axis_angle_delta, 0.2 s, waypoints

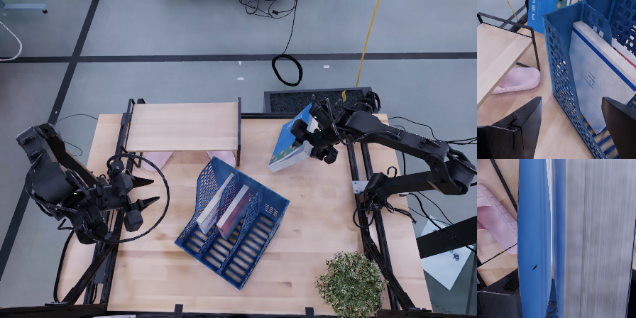R 136 -201 166, 11 52 -85, -40 -76 -52, 44. L -67 217 323, 38 -72 -59, -89 -46 -2, 43. Camera -310 -36 1041, 42 4 -91, 2 -100 -3

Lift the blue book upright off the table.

right position: -0.5 0.7 0.0; rotation: -0.91 0.14 -0.39 7.0; gripper: 0.0
left position: 0.0 0.0 0.0; gripper: 4.4
